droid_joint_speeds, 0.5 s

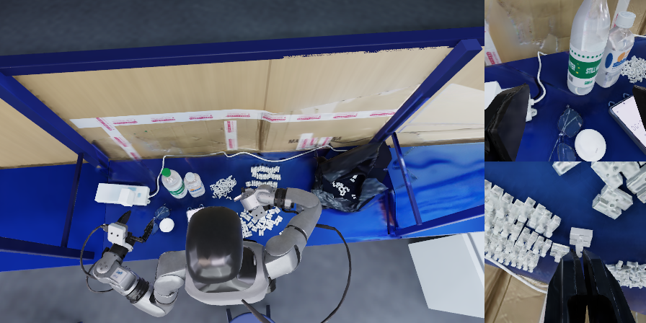R joints -63 -46 73 -16 -66 -34 66, 264 -80 37, 43 0 -90, -39 90 -18, 4. L joints 17 20 75 -39 -21 46 -80, 163 281 181, 89 -36 -29, -37 -93 4, 80. Camera -34 -40 1026, 40 -2 -91, -7 -100 0

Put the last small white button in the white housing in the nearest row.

[0.00, 0.02, 0.02, 0.07, -0.03, -0.03, -0.07, 1.00, 0.00, 0.00, 0.00, 0.00, 0.00, 0.00, 0.00, 0.00]
